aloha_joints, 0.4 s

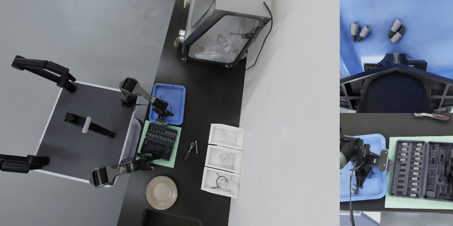R joints 29 103 -55 29 40 94, 267 -75 30, 3 35 -94, 100 5 5, 0. L joints -12 103 -58 -1 52 82, 295 231 27, -2 0 -100, 100 -7 -2, 11. Camera 400 -88 1337, -4 25 -97, 98 20 1
[-0.215, 1.795, -1.018, -0.022, 0.910, 1.435, 0.13, 0.500, 1.791, -0.961, 0.506, 0.690, 1.649, 0.00]

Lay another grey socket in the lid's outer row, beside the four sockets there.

[-0.245, 1.655, -1.028, -0.025, 0.947, 1.078, 0.05, 0.504, 1.817, -0.951, 0.505, 0.679, 1.655, 0.00]
